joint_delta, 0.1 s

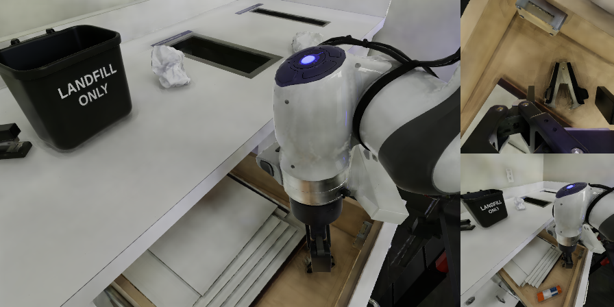R joints 21 36 7 -131 -5 155 17, 391 228 -114, -21 -6 -98, -23 97 -1, 67. Camera 433 543 349, 27 -71 -66, -94 -35 -1

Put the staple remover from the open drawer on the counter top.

R505534495513497526503501
